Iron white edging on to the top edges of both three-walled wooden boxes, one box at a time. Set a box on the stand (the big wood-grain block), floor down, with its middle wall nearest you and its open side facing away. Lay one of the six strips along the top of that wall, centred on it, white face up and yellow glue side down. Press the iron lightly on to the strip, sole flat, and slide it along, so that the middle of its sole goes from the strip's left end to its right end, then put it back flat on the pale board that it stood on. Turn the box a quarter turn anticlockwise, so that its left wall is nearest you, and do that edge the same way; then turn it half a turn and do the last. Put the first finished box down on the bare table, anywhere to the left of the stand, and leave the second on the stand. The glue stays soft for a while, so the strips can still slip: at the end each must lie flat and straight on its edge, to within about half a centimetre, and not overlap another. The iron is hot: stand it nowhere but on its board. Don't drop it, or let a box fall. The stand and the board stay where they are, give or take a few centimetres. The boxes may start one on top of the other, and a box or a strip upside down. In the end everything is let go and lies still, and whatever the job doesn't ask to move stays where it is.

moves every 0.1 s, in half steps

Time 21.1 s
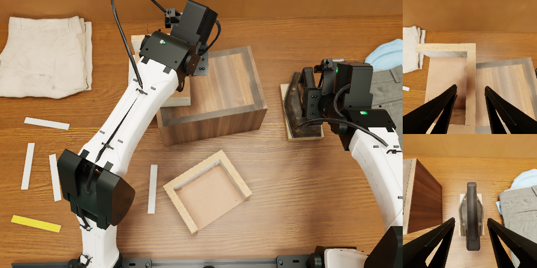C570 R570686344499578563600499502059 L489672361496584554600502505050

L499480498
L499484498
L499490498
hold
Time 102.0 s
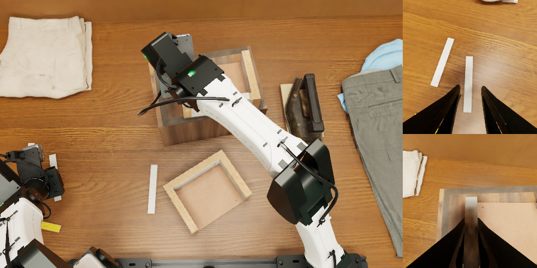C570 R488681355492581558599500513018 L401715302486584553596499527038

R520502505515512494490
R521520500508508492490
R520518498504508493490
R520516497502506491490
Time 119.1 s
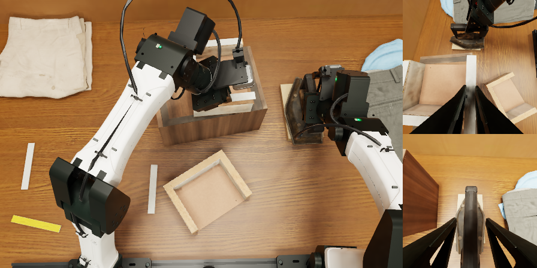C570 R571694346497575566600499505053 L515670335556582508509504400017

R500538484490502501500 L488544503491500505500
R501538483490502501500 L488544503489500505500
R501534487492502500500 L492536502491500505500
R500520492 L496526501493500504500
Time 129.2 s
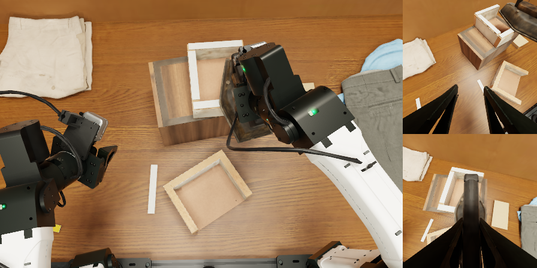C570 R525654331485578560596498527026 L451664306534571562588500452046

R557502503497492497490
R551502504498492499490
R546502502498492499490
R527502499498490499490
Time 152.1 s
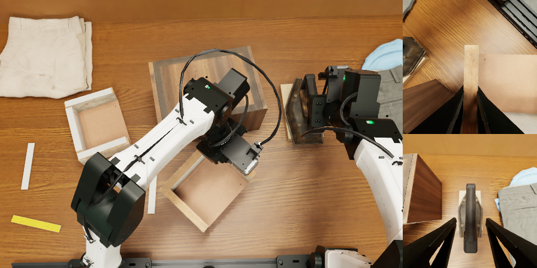C570 R571686340498578563600500504054 L517695307533592479436506424018

L469428523487408499490
L470426525489406497490
L472414535490404494490
L475402544493404491490
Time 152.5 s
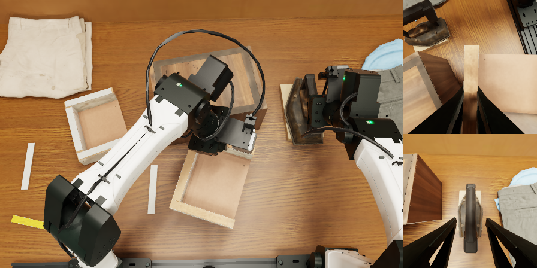C570 R571686340498578563600500504054 L512681312541591495475506403018

L476402546495404489490
L473400545495404489490
L469412544495402489490
L465424547493402490490
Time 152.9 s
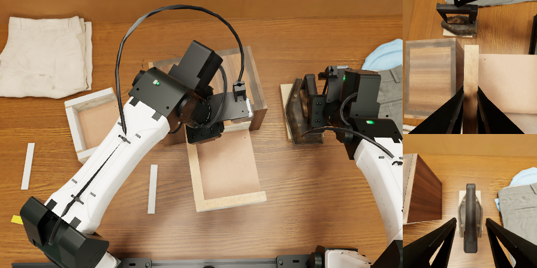C570 R571686340498578563600500504054 L508668318542590514520506402018

L464450558491402490490
L465470566490402493490
L465490574492402492490
L467506582492402492490
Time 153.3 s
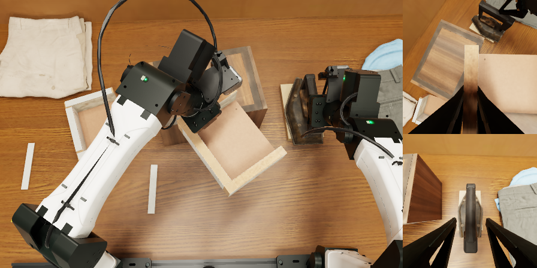C570 R571686340498578563600500504054 L503663326533590530562503421018

L465520589492402492490
L463520591494402493490
L463512589498402492490
L463506589500402492490
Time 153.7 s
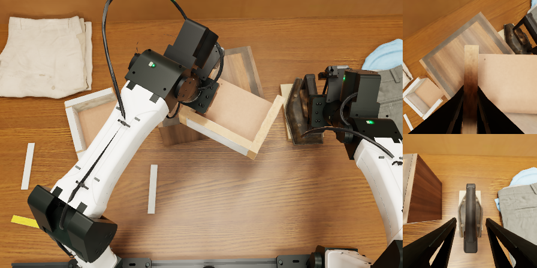C570 R571686340498578563600500504054 L498666338518591538590500457018

L460508586500402492490
L459512584502404493490
L463550560499424498490
L467586538496444501490
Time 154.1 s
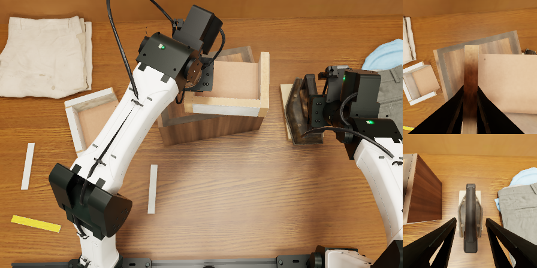C570 R571686340498578563600500504054 L493670347503591541600498495018

L474578520498464501490
L479560508500478500490
L488548510501486502490
L490546509499490502490
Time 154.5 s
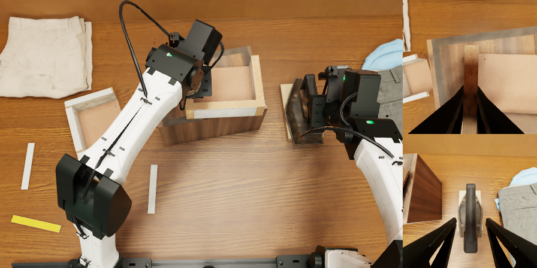C570 R571686340498578563600500504054 L492681348499592539600499505018

L490530509501492502490
L493520510502494501490
L491516507501494502490
L490516503499494502490
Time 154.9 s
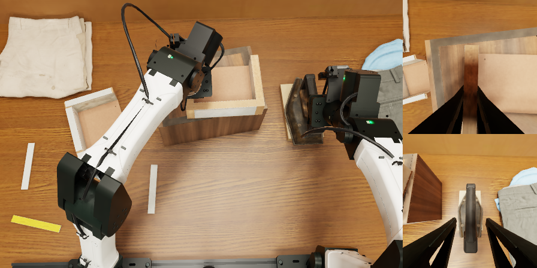C570 R571686340498578563600500504054 L492683349499592540600499505018

L490516503498494501490
L490516503498494501490
L490516503498494501490
L492514500
L492514500
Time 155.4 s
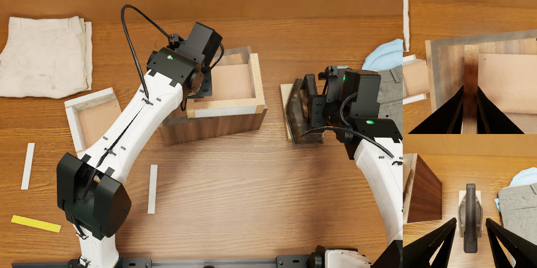C570 R571686340498578563600500504054 L492683349499591541600499507018

L492514500
L492514500
L496508499497498503533
L498502501497498503533
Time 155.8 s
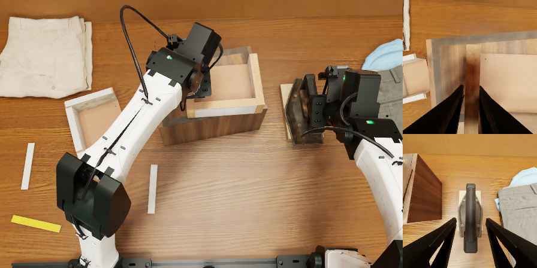C570 R571686340498578563600500504054 L491683349498592540600499509038

L502500501497500503523
L513498503
L520448511508506498500
L523398516515506496500
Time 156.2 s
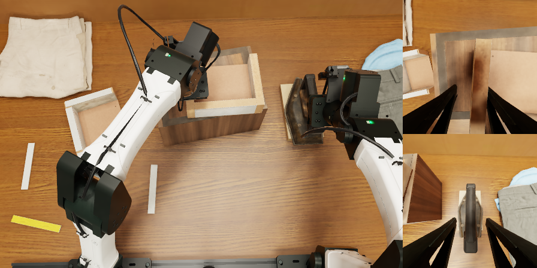C570 R571686340498578563600500504054 L489682348496593537599500511049

L519358501521508492500
L512346478521508492500
L477408432514510498500
L448450403516510500500
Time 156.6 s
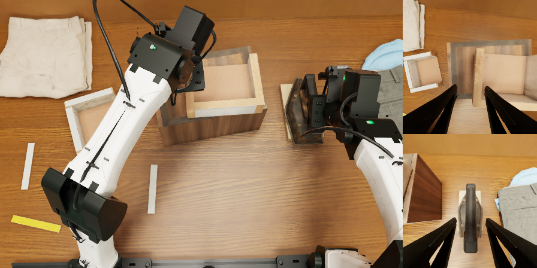C570 R571686340498578563600500504054 L486668342498591541599497512049

L430490376515512502494
L429512381516514504494
L444548397516516506495
L460576409514516506500
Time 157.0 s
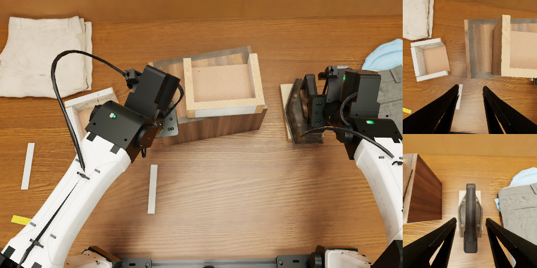C570 R571686340498578563600500504054 L474674322501588547599494510043

L472598416511516509500
L482606420511516509500
L487604423511518511500
L489602422513516511500
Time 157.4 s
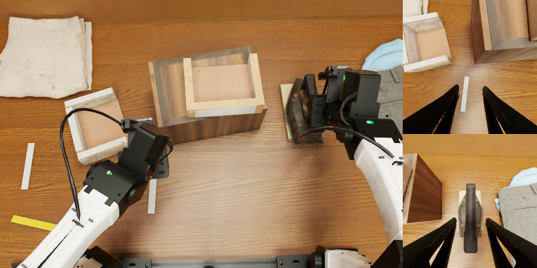C570 R571686340498578563600500504054 L469695307501586551600495506043

L488596429513514509495
L488592435512512507495
L491570453508510508500
L493554467505508511500
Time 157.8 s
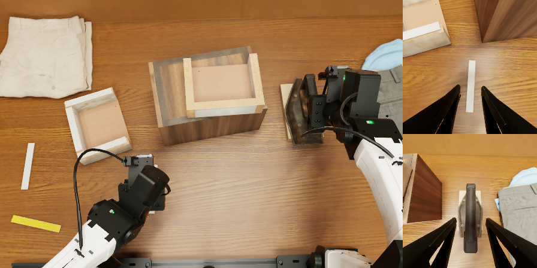C570 R571686340498578563600500504054 L465713295501585552600498501038

L501520489507506509500
L504500501506506507500
L508486508507506504500
L511486509507506502500
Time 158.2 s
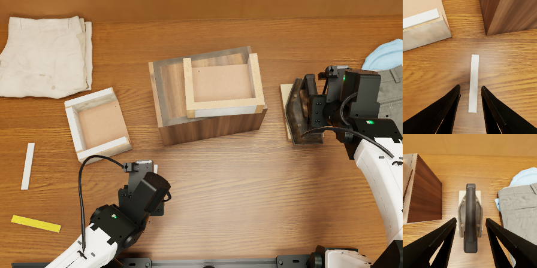C570 R571686340498578563600500504054 L464716293499585552600500502038

L511486509507506502500
L511486509507508502500
L510488507505506503500
L508488506505506503500
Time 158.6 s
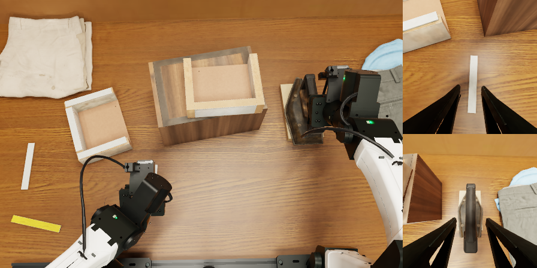C570 R571686340498578563600500504054 L465716294499585553600501500038

L506490507
L504490507
L506490507
L505492505
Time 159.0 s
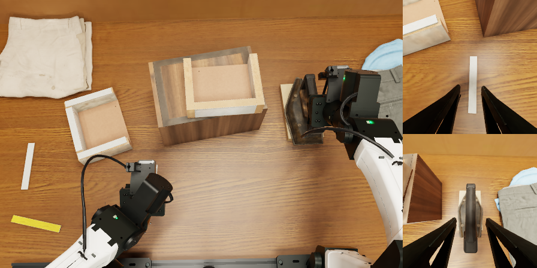C570 R571686340498578563600500504054 L465715294499584554600502499038

L505492505
L503496503
L502496501
hold
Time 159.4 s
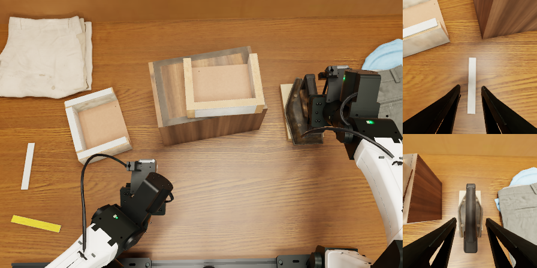C570 R571686340498578563600500504054 L465715295500584555600502498038

hold
L501520504
L504538507
L496560501
L483580484488500508500
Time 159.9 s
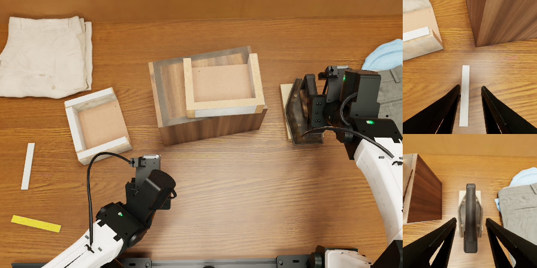C570 R571686340498578563600500504054 L469717299503581559600498498038

L480572481488500508500
L482558480490500507500
L482544480489498505500
L479536479489498505500
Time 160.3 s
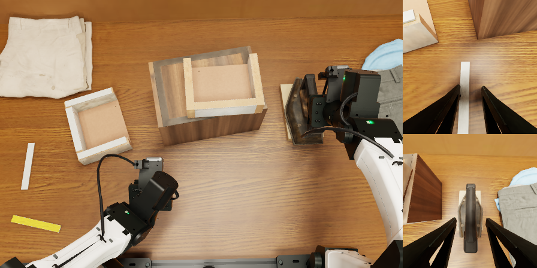C570 R571686340498578563600500504054 L469722299502582558600499497038

L481528478491498505500
L482526480491498505500
L482526480491498505500
L482526480491498505500
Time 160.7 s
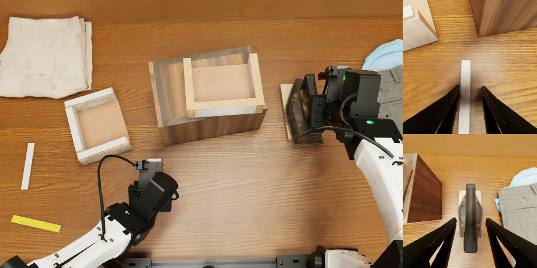C570 R571686340498578563600500504054 L468723298501582557600500497038

L485522483492498502500
L491512490
L496506495
L499504498
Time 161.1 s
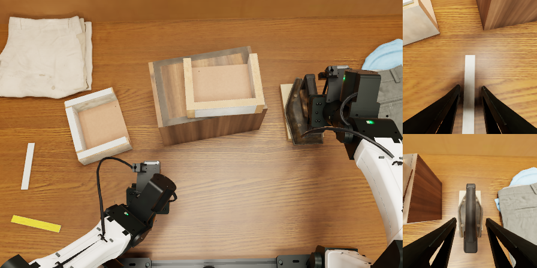C570 R571686340498578563600500504054 L467725297500583555600501498038

L499502498
L499502498
L499502496
L499502496
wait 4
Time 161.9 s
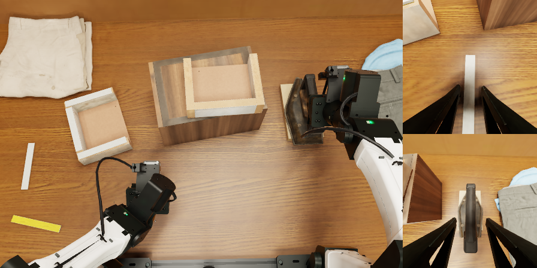C570 R571686340498578563600500504054 L467725296500584555600501498038

hold
hold
L499502498500500500472
L500502500500500500472
L502500499500502500488
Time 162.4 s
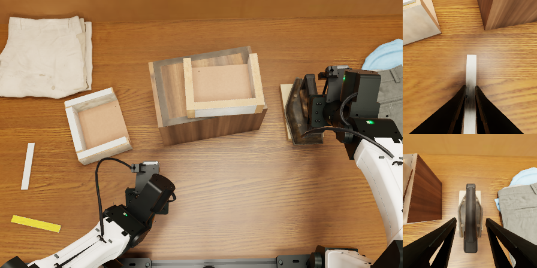C570 R571686340498578563600500504054 L466725296500583555600501499017

L502500499498502501494
L502500499500502500494
L502500499500500500494
L514448515507502494490
L527398530514502490490
L550364550520522488504
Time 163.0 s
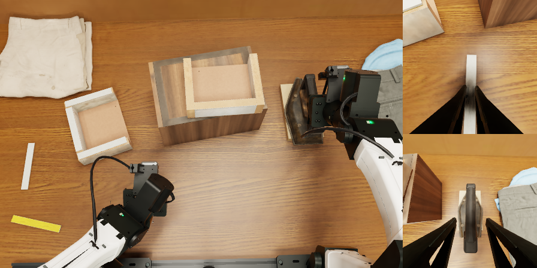C570 R571686340498578563600500504054 L467719295501585553600501497017

L568352566525540487500
L573374560518560497500
L576394556511572503500
L582394556512580505500
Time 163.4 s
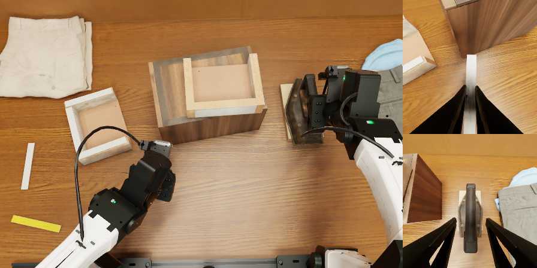C570 R571686340498578563600500504054 L476703304518582555596499471017

L586390555514586504500
L590384554517588501500
L592382553518590499500
L594386555518590497500
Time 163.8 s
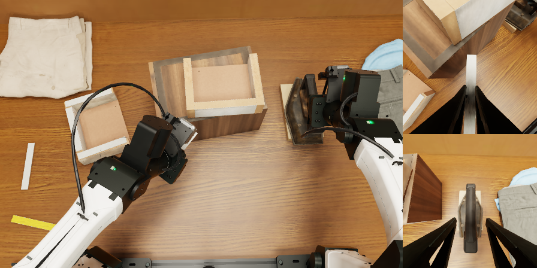C570 R571686340498578563600500504054 L487689312537582544576501435017

L597386556518590497500
L602390559516590498500
L607394561514590498500
L606404566513586496500
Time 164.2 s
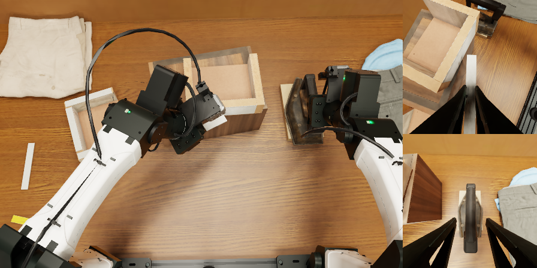C570 R571686340498578563600500504054 L502676320549584522542499409017

L604412568513580496500
L582446548509564495500
L563476530505550496500
L538488510505532496500
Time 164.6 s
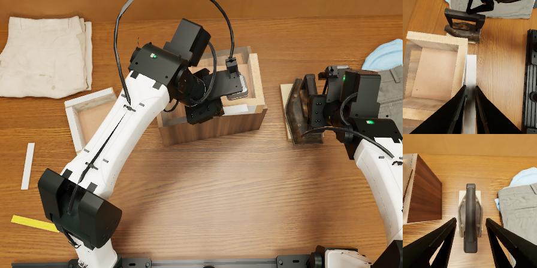C570 R571686340498578563600500504054 L511672328551586504515495401017

L531482508510520493500
L524476504510512493500
L521474502509508493500
L521476502509508493500
